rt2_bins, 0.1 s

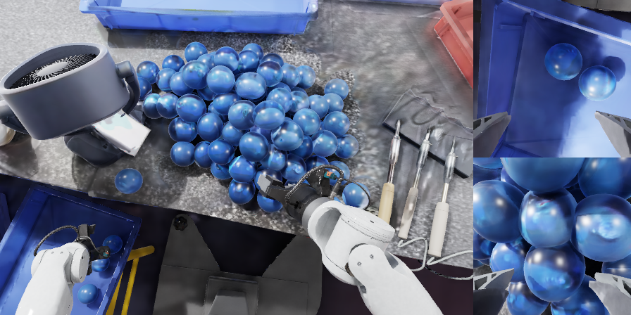R 361 -64 91, 49 44 -75, -3 -85 -52, 73. L 158 455 -218, 15 22 -96, -98 -11 -18, 78. Camera 212 5 765, 28 4 -96, 14 -99 0

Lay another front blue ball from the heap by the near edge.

0 129 130 124 128 128 128 14 128 128 128 128 128 128 1
